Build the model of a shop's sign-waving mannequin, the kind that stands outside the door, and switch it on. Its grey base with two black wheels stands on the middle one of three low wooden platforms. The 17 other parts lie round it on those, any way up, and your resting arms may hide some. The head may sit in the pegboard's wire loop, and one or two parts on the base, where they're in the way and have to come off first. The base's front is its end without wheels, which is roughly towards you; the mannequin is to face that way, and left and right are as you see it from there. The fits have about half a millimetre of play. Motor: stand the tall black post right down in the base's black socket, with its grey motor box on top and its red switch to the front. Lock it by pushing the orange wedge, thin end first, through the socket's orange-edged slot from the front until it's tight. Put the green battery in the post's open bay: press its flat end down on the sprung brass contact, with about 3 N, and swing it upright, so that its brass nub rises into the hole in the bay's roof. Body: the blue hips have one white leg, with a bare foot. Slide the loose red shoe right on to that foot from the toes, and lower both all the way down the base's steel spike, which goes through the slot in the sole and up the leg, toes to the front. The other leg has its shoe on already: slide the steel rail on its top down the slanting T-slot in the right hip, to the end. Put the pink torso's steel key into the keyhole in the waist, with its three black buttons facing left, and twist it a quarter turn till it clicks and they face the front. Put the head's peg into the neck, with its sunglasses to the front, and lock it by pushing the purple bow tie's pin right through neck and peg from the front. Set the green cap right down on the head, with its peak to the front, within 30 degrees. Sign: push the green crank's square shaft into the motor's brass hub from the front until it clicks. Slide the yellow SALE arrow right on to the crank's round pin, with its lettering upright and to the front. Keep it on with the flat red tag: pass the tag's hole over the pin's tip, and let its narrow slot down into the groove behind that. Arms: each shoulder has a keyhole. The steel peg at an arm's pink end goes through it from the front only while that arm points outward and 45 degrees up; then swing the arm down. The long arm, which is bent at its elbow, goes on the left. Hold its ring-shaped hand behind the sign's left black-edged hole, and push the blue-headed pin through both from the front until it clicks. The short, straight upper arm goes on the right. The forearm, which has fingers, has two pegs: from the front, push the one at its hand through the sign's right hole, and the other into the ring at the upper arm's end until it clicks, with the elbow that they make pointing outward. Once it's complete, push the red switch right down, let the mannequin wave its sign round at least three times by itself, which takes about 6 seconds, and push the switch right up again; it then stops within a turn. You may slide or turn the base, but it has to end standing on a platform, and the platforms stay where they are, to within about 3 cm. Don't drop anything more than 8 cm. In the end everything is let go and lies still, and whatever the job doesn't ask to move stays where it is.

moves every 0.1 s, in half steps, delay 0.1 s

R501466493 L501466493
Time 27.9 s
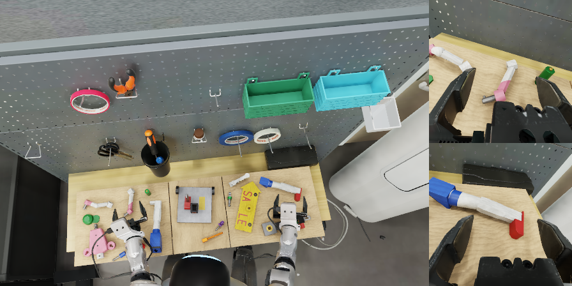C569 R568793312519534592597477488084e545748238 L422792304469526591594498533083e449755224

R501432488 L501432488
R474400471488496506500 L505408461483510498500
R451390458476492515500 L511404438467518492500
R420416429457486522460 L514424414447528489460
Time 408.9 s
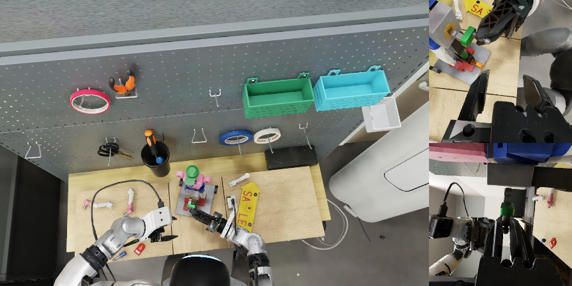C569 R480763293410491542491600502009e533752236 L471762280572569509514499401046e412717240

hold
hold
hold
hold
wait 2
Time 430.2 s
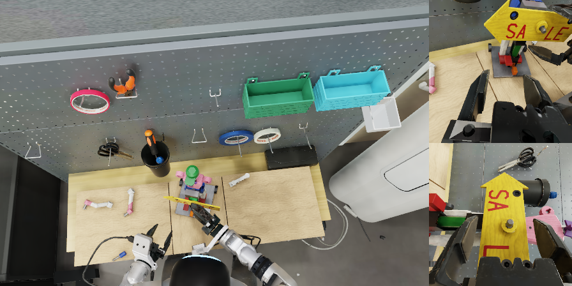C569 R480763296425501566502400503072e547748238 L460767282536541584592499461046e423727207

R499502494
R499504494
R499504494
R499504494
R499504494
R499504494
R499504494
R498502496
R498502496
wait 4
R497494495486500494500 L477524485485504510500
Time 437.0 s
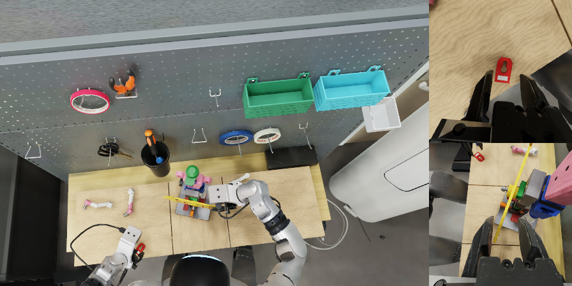C569 R495757298430570490488502599031e551730263 L435801267523591533583499444036e415724223

L499520503
L500516500
L497516499
L496518497
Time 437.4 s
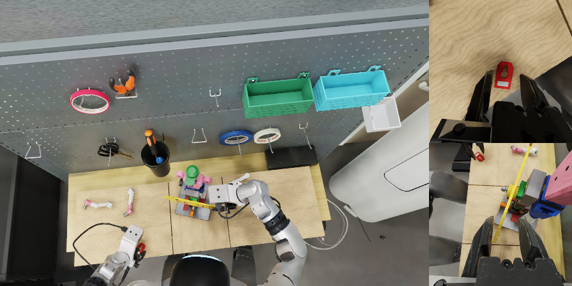C569 R495757298430570490488502599031e551730263 L436804268523592533583499444036e415727223

L496514500
L498508501
L496508497
L498506496
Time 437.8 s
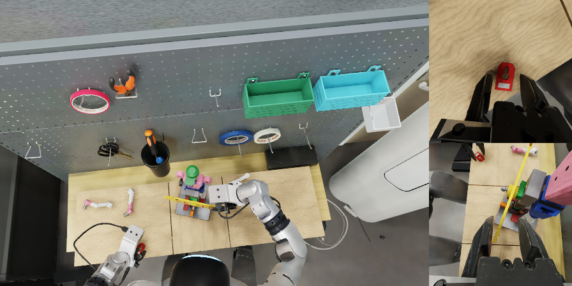C569 R495757298430570490488502599031e551730263 L435805268523591533583499444036e416728224

L498506496
L498506496
L498506496
L498506496
L498506496
L498506496
L498506496
L498506496
L498506496
L498506496
L497506495499500503494
L498506496499500503494
L497506495498500501488
L497506495496498502488
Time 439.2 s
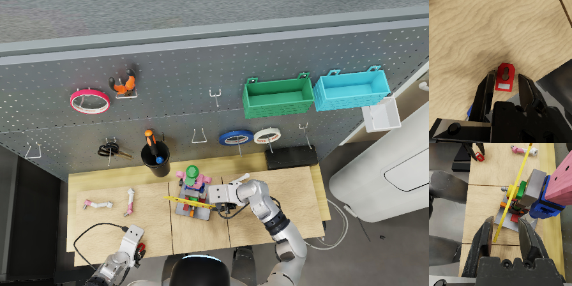C569 R495757298430570490488502599031e551730263 L436805268523591534582500443028e416728224

L497506495496498502488
L497506495496498502488
L497506495496498502494
L497506495496498502494
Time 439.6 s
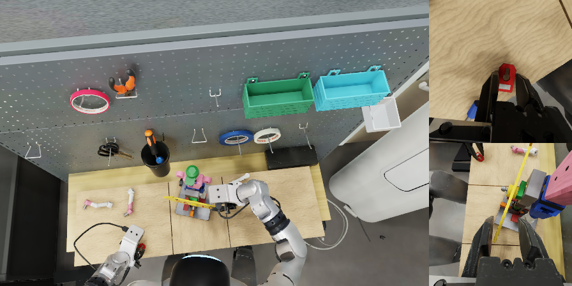C569 R495757298430570490488502599031e551730263 L436805268523591534583500444024e416728223

L497496495496500502494
L497484495498500501504
L496460497
L499440507
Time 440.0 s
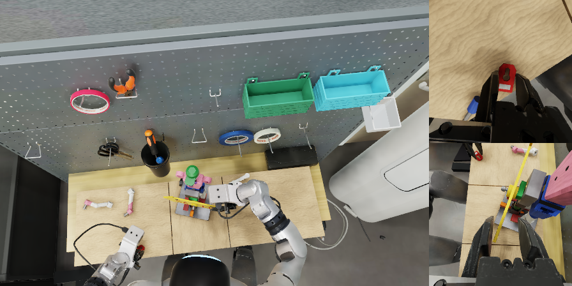C569 R495757298430570490488502599031e551730263 L435803267522592532582500443024e415726223

L502452512
L505474513
L503492510
L498498505
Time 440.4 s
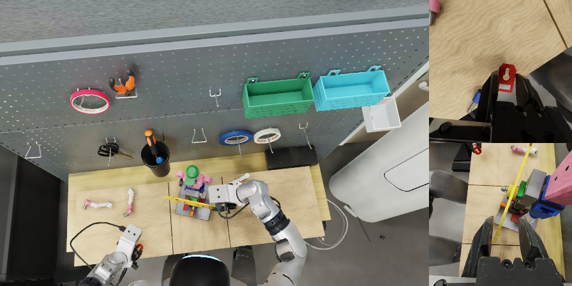C569 R495757298430570490488502599031e551730263 L435797268523592533582500443024e413721223

L497498504
L497500504
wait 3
L514490509512500498500
L528480515527500495500
L549464529546502492500
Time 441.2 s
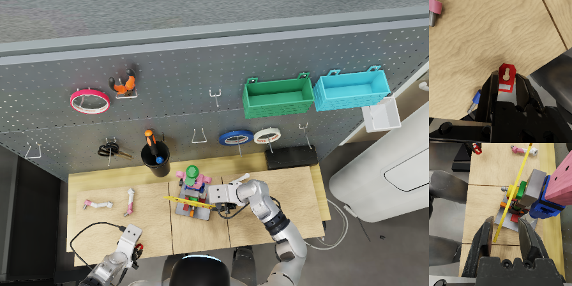C569 R495757298430570490488502599031e551730263 L437796268524590537583501444024e414722221

L556456539556504491500
L563450544562504490500
L565450538562504488500
L567450533560504489500
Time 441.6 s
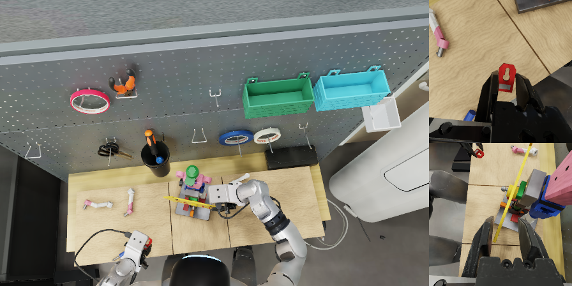C569 R495757298430570490488502599031e551730263 L446789274528571564584515447024e418725214

L566450531558504490500
L564454528558504490500
L566452527558506490500
L567454524558506490500
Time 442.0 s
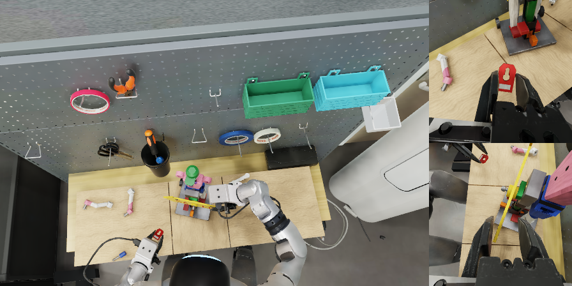C569 R495757298430570490488502599031e551730263 L456781281531543585585527455024e424732210

L567454521556506491500
L569454521558506490500
L570456518556506491500
L571456515555506489500
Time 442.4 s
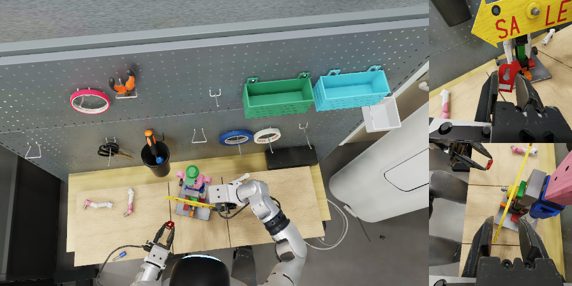C569 R495757298430570490488502599031e551730263 L466772287533509594586538466024e431742212

L570456513555506489500
L570456513555506489500
L572458512555506489500
L562468506545508490500
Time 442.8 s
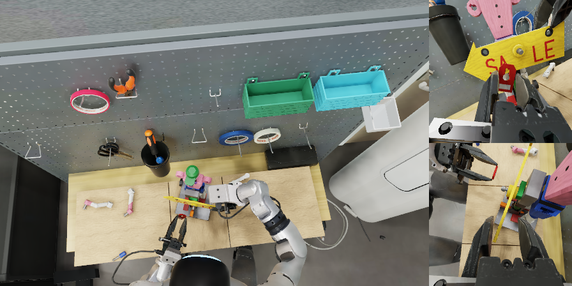C569 R495757298430570490488502599031e551730263 L476764291532475591588542480024e439750219

L552476500535508493500
L533488494519506497500
L521494493508504498500
L514496493
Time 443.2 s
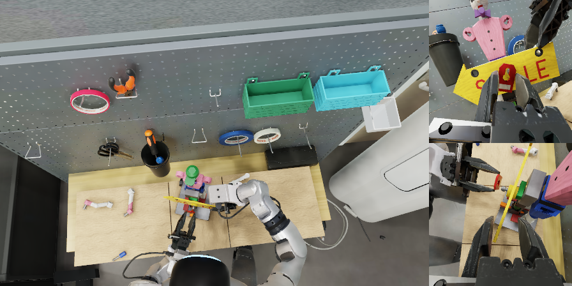C569 R495757298430570490488502599031e551730263 L481761292533462586589544485024e444754225

L513494495501504497500
L513494495
L513494495501504497500
L512494496502504495500
L512494496502504495500
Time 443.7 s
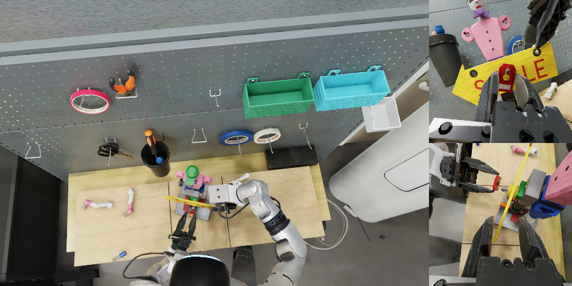C569 R495757298430570490488502599031e551730263 L481761292534462586588544485024e444754225

L509496495
L507498496
L508496498
L510496497
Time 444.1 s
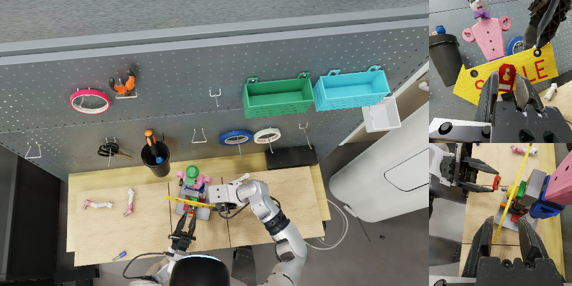C569 R495757298430570490488502599031e551730263 L481761292533461586589543485024e444754225

L510496497
L508496498
L508496498
L508496498
L508496498
L508496498
L508496498
L504498498
hold
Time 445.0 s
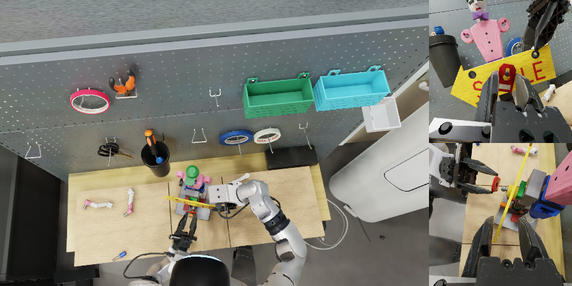C569 R495757298430570490488502599031e551730263 L482761292534461586589543484024e444754225

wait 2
L505498504498502501500
L507498510
L507496514498504501500
L501498511
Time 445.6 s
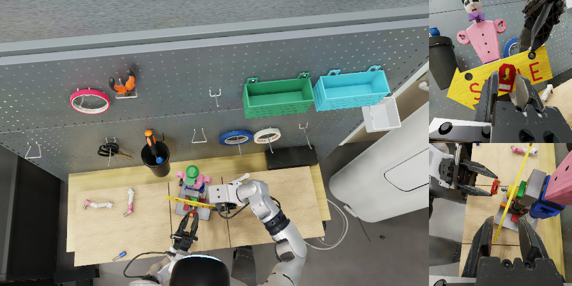C569 R495757298430570490488502599031e551730263 L484761292537461585588544482024e444754226

L498500505
hold
hold
hold
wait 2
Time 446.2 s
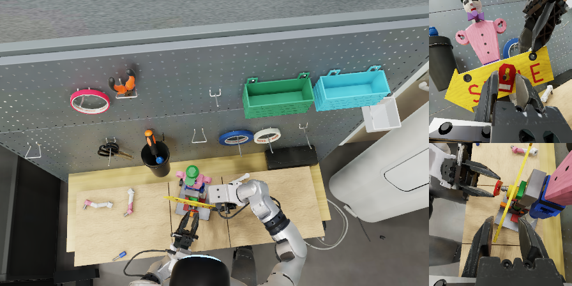C569 R495757298430570490488502599031e551730263 L484761293536461585588543482024e444754226

hold
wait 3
L498500501
hold
hold
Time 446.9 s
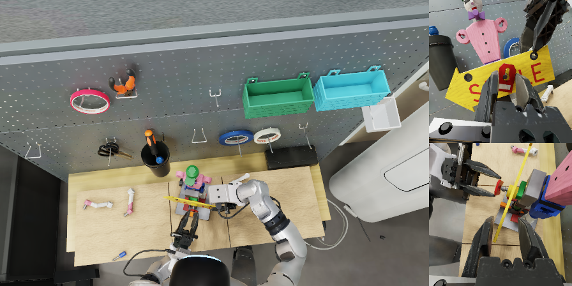C569 R495757298430570490488502599031e551730263 L483761293536462585588543482024e444754227

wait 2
L500500504
L500500509498500501500
L501500511
L501500511
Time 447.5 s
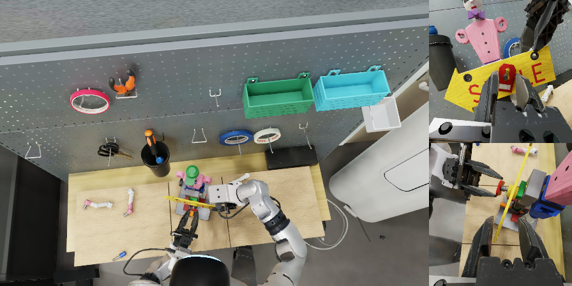C569 R495757298430570490488502599031e551730263 L483761294537463585588543481024e444754227

L502498508
L500498504
hold
hold
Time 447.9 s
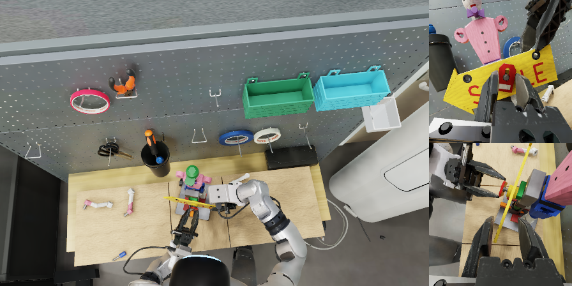C569 R495757298430570490488502599031e551730263 L484761295537463585588543481024e444754228

L501500506499496498500
L501498511
L500498509
L500500504
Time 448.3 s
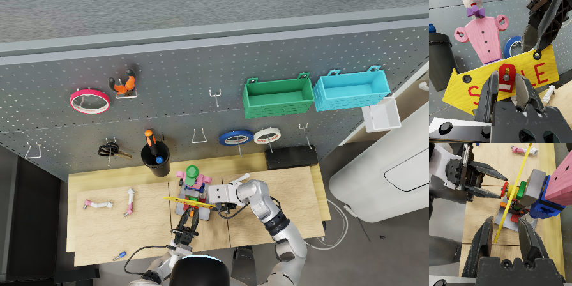C569 R495757298430570490488502599031e551730263 L484761296536463586588543481024e445754228

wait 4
L501500502501498502500
hold
hold
hold
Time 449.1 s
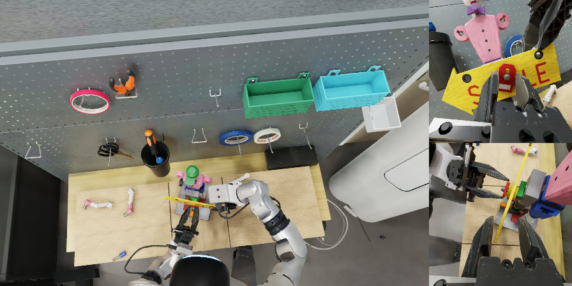C569 R495757298430570490488502599031e551730263 L484761296535463586588543482024e445754228

hold
L497504499
L496508500
L496514500502500499500
L494518501
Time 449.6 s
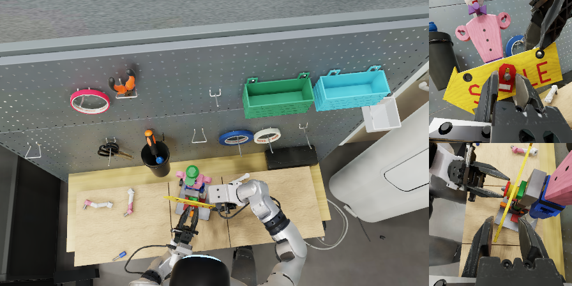C569 R495757298430570490488502599031e551730263 L483761297535462586589543483024e445754229

L496514500
L497508499
hold
hold
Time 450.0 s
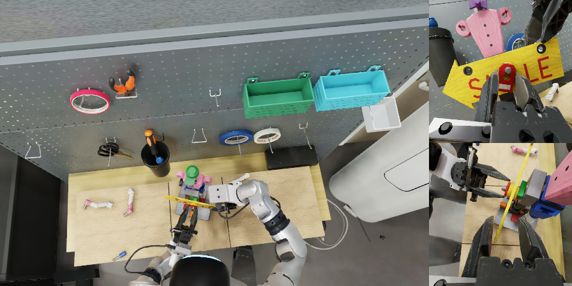C569 R495757298430570490488502599031e551730263 L482763297534462586589543483024e445755231

hold
L502500499500500500514
L502500499500500500512
L497504490500500500509
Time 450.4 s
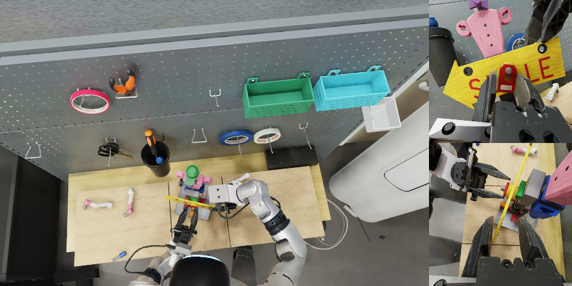C569 R495757298430570490488502599031e551730263 L482763297534462586589542484034e445755230

L494506485
L496508484
L496510484
L495510482
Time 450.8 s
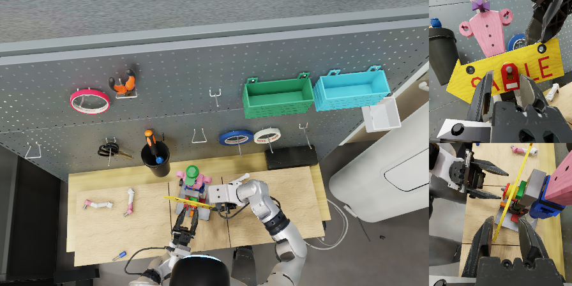C569 R495757298430570490488502599031e551730263 L481763295533461586590542485035e445755230

L496512479
L496512479
L494512480
L496510484
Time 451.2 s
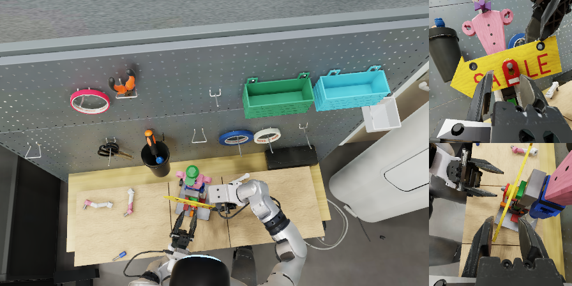C569 R495757298430570490488502599031e551730263 L480764293532461586590542485035e445754229

L499508489
L502506495
L502506495
L500504496
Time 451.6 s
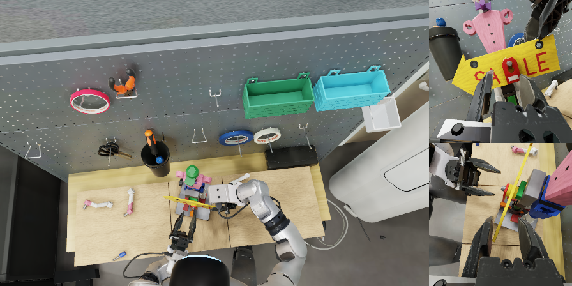C569 R495757298430570490488502599031e551730263 L480765292533461586589542485035e444754229

L500504496
L500504496
L502504495
L502504495
L503502496
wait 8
L463506499491498518500
L429512498483494533500
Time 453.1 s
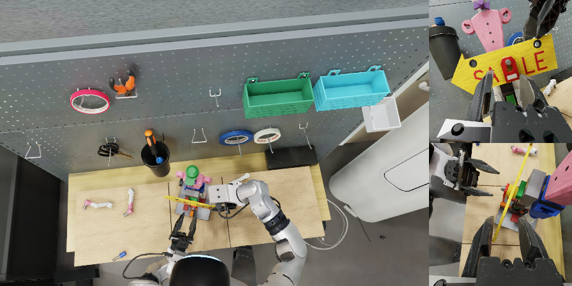C569 R495757298430570490488502599031e551730263 L480766291537464586587546482035e441752226

L385514503476488549500
L368512510472486555500
L353514508471484562500
L352514509470484563500
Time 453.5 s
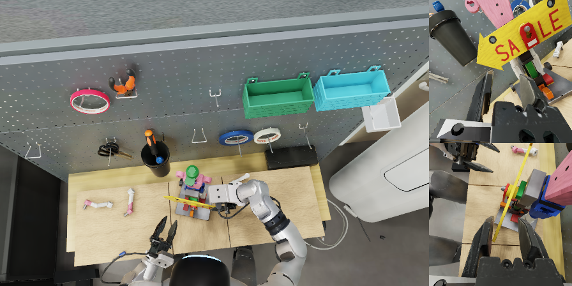C569 R495757298430570490488502599031e551730263 L459771289540495591568569474035e429743219

L348512511470484565500
L345512510470484565500
L345518515470480563495
L345524522467476562495
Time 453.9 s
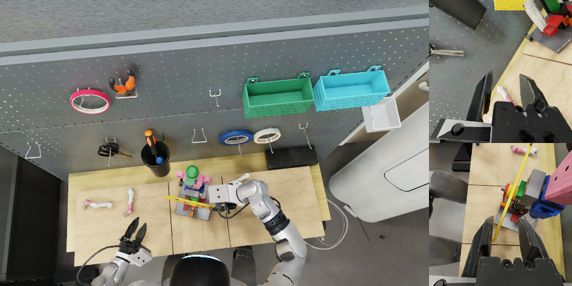C569 R495757298430570490488502599031e551730263 L435776288530529591538584461034e419730217

L348536536461466559495
L348548545456458554500
L349556547452454552500
L347558543450452551500
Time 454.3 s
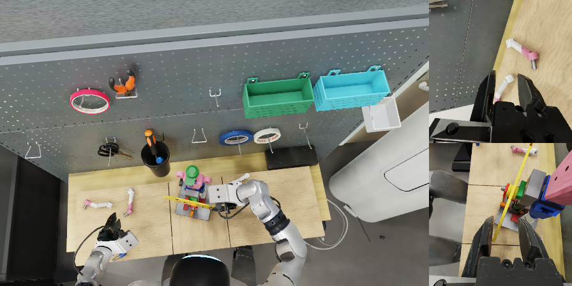C569 R495757298430570490488502599031e551730263 L412785296501556583520581445030e416727223

L367552526457460543500
L388542515465466536500
L429524498478480523500
L457508495490488512500
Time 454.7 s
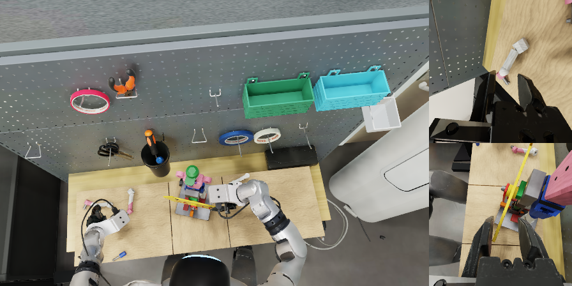C569 R495757298430570490488502599031e551730263 L396794300475570566517571431030e416731233

L476494497498494505500
L479488504503496505500
L483488506503496505500
L483486506505498504500
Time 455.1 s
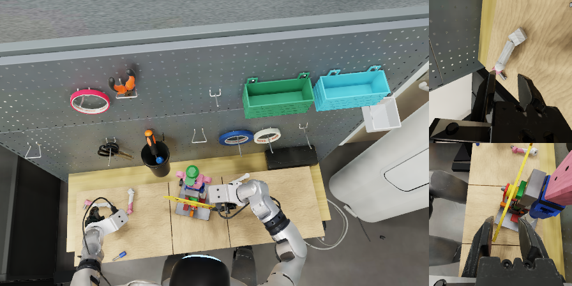C569 R495757298430570490488502599031e551730263 L395795299474572564517569430030e417732234

L486486507
L487486509
L484486508505496504500
L484486508504496503500
L484486508504496503500
L487486509
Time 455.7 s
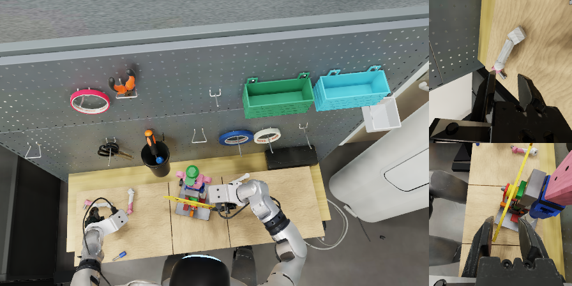C569 R495757298430570490488502599031e551730263 L395795299473572564517569429030e417732234

L485484510505498504500
L485484510505498504500
L485484510505498504500
L485484510506498503500
L485484510506498503500
L485484510506498503500
L484486508504496503500
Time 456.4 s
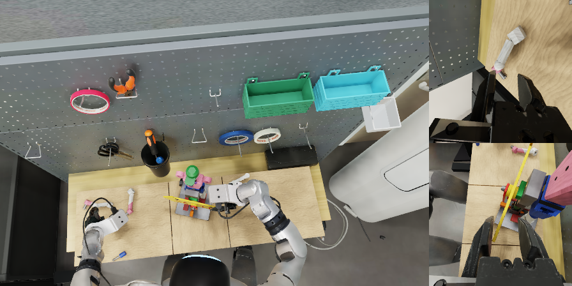C569 R495757298430570490488502599031e551730263 L395795299473572564516569430030e417732234

L484486508504496503500
L479496520504496503500
L476504528504498503500
L474512529
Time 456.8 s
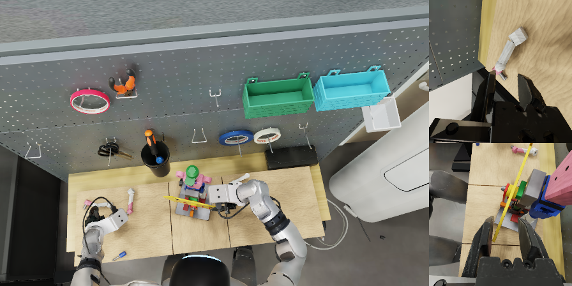C569 R495757298430570490488502599031e551730263 L395796301474571565517570430030e418733236

L474512520
L476508515
L478504514
L480502513
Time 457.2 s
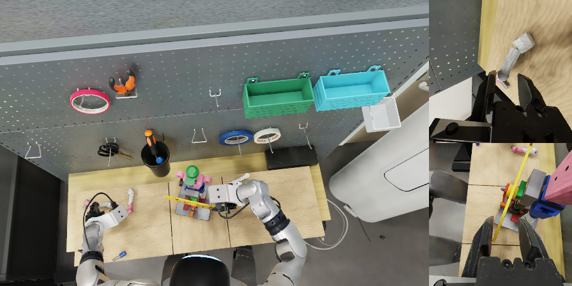C569 R495757298430570490488502599031e551730263 L393799304474572564516569430030e420736241

L481500515
L481500515504498503500
L481500515
L482498509
